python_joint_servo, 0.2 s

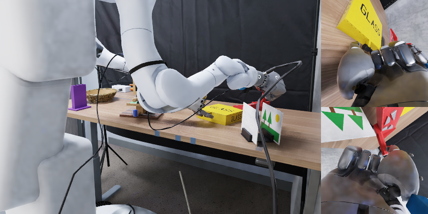R joints -76 -17 23 -120 -20 -34 2, 528 -503 173, 76 28 -58, -29 95 7, 17, tips -44 -153 233, -41 -177 233, -20 -146 137, 1 -147 132, 19 -153 122. L joints 4 10 90 -70 122 -8 16, 510 -258 41, 78 -33 -53, -34 -94 9, 46, tips -39 142 235, -37 198 235, -8 146 136, 12 148 131, 31 154 121. Camera -554 -615 336, 85 48 -23, 50 -87 1
right.servo_j([-1.332, -0.300, 0.405, -2.092, -0.346, -0.586, 0.033])
right.gripper.move(0.017)
right.move_thumb(-0.044, -0.153, 0.233)
right.move_index(-0.041, -0.177, 0.233)
right.move_middle(-0.020, -0.146, 0.137)
right.move_ring(0.001, -0.147, 0.132)
right.move_little(0.019, -0.153, 0.122)
left.servo_j([0.074, 0.170, 1.570, -1.224, 2.130, -0.138, 0.272])
left.gripper.move(0.046)
left.move_thumb(-0.039, 0.142, 0.235)
left.move_index(-0.037, 0.198, 0.235)
left.move_middle(-0.008, 0.146, 0.136)
left.move_ring(0.012, 0.148, 0.131)
left.move_little(0.031, 0.154, 0.121)

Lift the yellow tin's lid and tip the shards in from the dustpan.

right.gripper.move(0.000)
right.move_thumb(-0.044, -0.152, 0.233)
right.move_index(-0.041, -0.176, 0.233)
left.servo_j([0.074, 0.154, 1.572, -1.193, 2.136, -0.127, 0.292])
left.gripper.move(0.006)
left.move_thumb(-0.033, 0.153, 0.231)
left.move_index(-0.033, 0.185, 0.232)
